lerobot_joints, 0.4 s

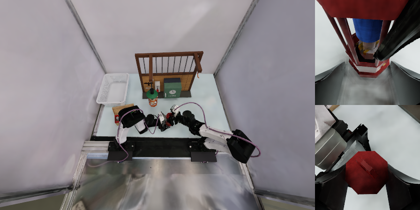R joints 45 59 16 23 -8 -3, 208 -61 115, 55 76 -35, 81 -59 -1, 57. L joints -54 119 25 78 20 5, 199 -51 18, 27 -93 -26, -96 -28 0, 84. Camera -180 7 961, 50 2 -86, 1 -100 -2
{"right_j1.pos": 45.4, "right_j2.pos": 59.4, "right_j3.pos": 15.8, "right_j4.pos": 23.1, "right_j5.pos": -8.4, "right_j6.pos": -2.7, "right_grip.pos": 67, "left_j1.pos": -53.7, "left_j2.pos": 118.8, "left_j3.pos": 24.6, "left_j4.pos": 78.0, "left_j5.pos": 19.8, "left_j6.pos": 5.5, "left_grip.pos": 99}

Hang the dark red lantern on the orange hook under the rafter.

{"right_j1.pos": 45.2, "right_j2.pos": 59.4, "right_j3.pos": 15.9, "right_j4.pos": 22.1, "right_j5.pos": -9.7, "right_j6.pos": -3.8, "right_grip.pos": 20, "left_j1.pos": -50.7, "left_j2.pos": 109.5, "left_j3.pos": 17.4, "left_j4.pos": 76.8, "left_j5.pos": 23.8, "left_j6.pos": 6.4, "left_grip.pos": 100}
